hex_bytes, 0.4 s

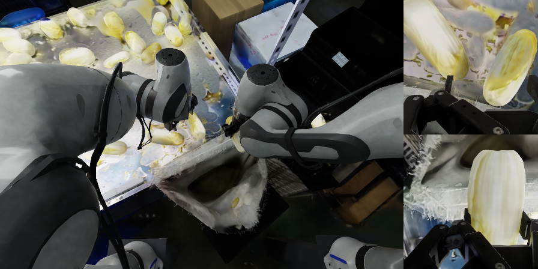R 135 716 306, 0 100 1, -93 0 -36, 56. L -73 722 356, 0 100 0, 66 0 75, 88. Camera 830, 0 92 38, 100 0 0

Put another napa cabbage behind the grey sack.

59C98C7F47FA7F6785D398A4626773809803464000
